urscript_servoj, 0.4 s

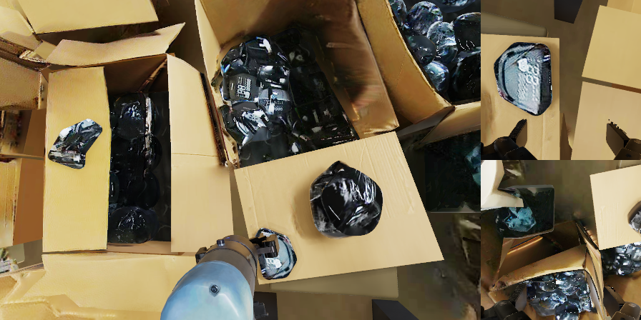R joints 44 -126 111 -96 -70 -40, 378 -285 610, 48 1 -88, 2 100 2, 87. L joints 72 -109 134 -114 -89 -29, 337 257 333, -2 3 -100, -20 98 3, 88. Camera 454 196 847, 12 12 -99, 1 -99 -12
servoj([0.7694, -2.2060, 1.9445, -1.6795, -1.2165, -0.7006]) # right
rq_move(2) # right
servoj([1.2614, -1.9058, 2.3383, -1.9914, -1.5586, -0.5020]) # left
rq_move(0) # left

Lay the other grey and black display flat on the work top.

servoj([1.5747, -1.6633, 2.1569, -2.0523, -1.5025, -0.0490]) # left
